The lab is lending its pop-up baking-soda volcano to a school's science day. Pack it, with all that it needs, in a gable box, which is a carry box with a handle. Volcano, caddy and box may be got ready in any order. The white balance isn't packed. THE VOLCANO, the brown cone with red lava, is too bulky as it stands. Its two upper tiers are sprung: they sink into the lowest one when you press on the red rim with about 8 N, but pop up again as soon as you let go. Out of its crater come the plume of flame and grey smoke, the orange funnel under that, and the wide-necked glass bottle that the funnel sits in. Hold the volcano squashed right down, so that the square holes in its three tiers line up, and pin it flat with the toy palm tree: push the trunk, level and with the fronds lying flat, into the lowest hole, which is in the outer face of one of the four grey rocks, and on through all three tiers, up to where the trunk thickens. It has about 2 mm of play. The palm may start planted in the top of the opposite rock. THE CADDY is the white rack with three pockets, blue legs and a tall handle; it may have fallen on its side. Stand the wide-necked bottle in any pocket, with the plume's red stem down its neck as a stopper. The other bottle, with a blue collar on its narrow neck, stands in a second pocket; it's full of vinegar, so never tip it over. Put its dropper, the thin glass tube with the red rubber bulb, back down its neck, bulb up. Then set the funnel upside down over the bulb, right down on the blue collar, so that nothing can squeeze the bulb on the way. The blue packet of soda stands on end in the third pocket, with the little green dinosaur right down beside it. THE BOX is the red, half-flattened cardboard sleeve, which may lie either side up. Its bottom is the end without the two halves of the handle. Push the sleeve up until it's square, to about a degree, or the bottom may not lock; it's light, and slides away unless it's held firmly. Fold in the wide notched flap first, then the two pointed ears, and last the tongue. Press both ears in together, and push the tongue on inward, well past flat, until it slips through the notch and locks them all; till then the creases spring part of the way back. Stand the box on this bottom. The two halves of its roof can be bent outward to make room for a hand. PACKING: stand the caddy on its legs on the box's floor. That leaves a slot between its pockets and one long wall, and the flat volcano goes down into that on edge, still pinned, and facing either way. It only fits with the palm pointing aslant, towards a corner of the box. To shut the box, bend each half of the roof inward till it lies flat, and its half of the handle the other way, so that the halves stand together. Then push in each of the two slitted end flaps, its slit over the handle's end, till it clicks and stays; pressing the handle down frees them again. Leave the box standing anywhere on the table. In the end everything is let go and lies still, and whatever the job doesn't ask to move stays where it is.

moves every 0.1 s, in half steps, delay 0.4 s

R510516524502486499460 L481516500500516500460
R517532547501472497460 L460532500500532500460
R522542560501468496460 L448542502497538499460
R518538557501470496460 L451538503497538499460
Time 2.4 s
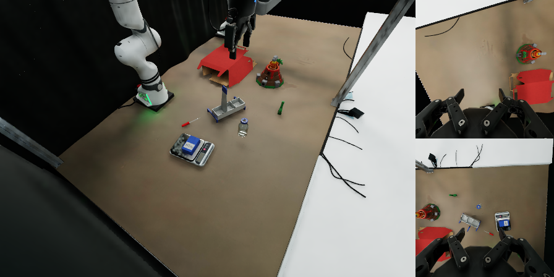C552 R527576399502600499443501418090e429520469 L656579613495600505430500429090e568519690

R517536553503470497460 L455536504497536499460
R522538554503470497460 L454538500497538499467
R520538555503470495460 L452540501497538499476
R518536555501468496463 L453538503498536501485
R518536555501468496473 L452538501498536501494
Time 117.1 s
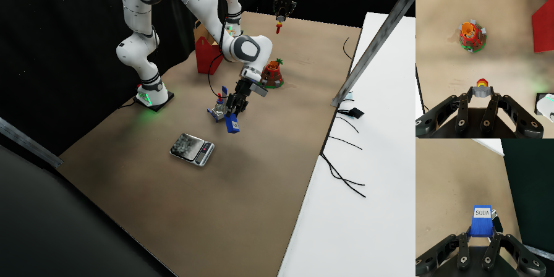C552 R524653401457571444442431457056e458534463 L618617584500600500415500553049e561518688

R545496549520478523490
R546496550520478523490
R546496550520478523490
R542498552520476523490
R534498554520476523490
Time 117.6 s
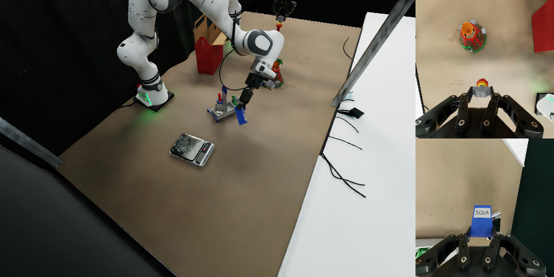C552 R536653414453571447470431434056e467541464 L618617584500600500415500553049e561518688

R524494555520478523490
R516494556520478523490
R506496557521480520490
R500496559521480519490
R491494557521478519490
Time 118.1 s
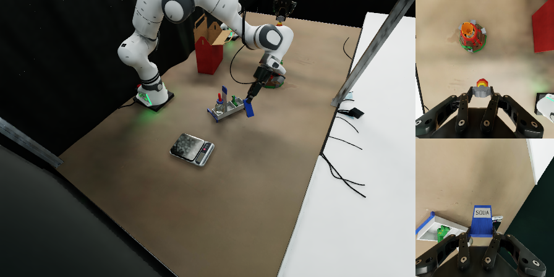C552 R546653428450570449500442419056e474549466 L618617584500600500415500553049e561518688

R485496559519478519490
R480498557519480519490
R484496547516484516490
R488494535512488511490
R492496520506494506490
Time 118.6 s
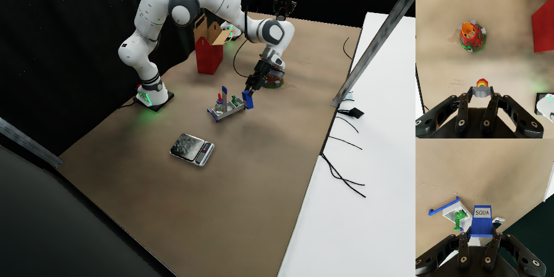C552 R548652441448571452524458412056e477552469 L618617584500600500415500553049e561518688

R491496518506494506490
R492496520508492506490
R493496523506492506490
R492496520506494506490
R492498515504496505490
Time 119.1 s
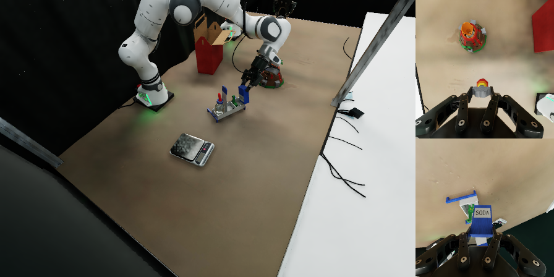C552 R545653452446570453540472413056e477551471 L618617584500600500415500553049e561518688

R494498514506496504490
R494498514506494504490
R494496514504496505490
R494496508
R497496505
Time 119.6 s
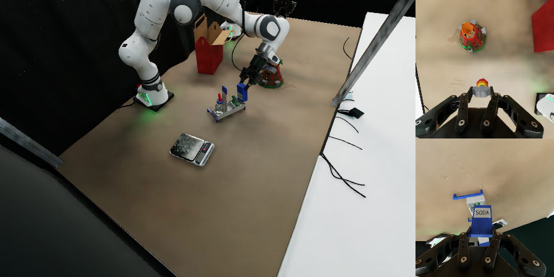C552 R543652456445570454546479414056e477551472 L618617584500600500415500553049e561518688

hold
hold
hold
hold
hold
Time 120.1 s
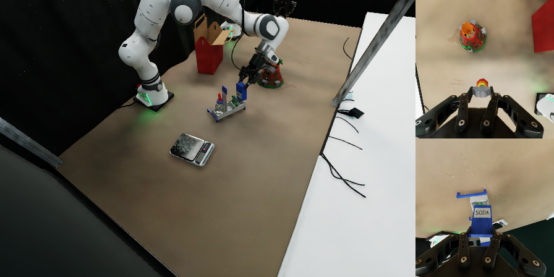C552 R542652458444569454549482414056e477551472 L618617584500600500415500553049e561518688

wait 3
R496504499
R493510498
R491512497
R491512497501498497490
R491510497
R491508499
R494512500
R496514501
